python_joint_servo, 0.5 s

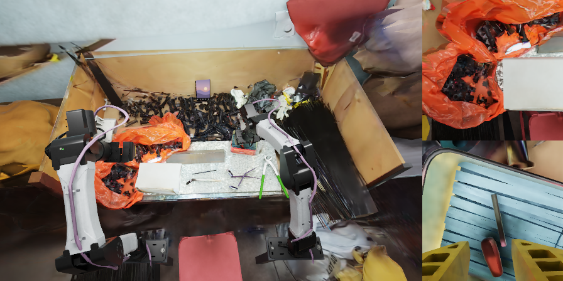R joints 19 126 99 -47 -4 10, 458 -130 45, 24 14 -96, 17 -98 -11, 30. L joints 12 76 98 -84 5 12, 269 338 310, 46 1 -89, -1 -100 -2, 94. Camera -88 29 972, 51 -1 -86, -2 -100 0
right.servo_j([0.327, 2.205, 1.733, -0.823, -0.063, 0.176])
right.gripper.move(0.030)
left.servo_j([0.210, 1.334, 1.708, -1.471, 0.086, 0.205])
left.gripper.move(0.094)

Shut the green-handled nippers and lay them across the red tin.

right.servo_j([0.301, 1.922, 1.537, -0.913, -0.027, 0.188])
right.gripper.move(0.050)
